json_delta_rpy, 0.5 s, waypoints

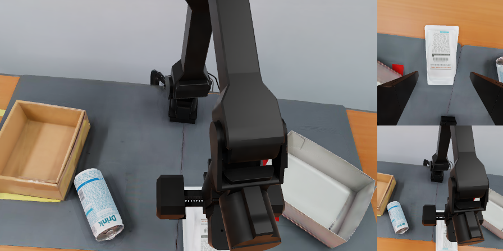R 279 59 104, -1 -2 -100, 11 -99 2, 86. Camera 492 -17 648, -58 4 -82, -6 99 9

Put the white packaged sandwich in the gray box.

{"arm": {"position": {"x": -3.9, "y": 1.5, "z": -60.9}, "rotation": {"roll": 0.0, "pitch": -0.2, "yaw": 0.2}, "grip": 0.87}}
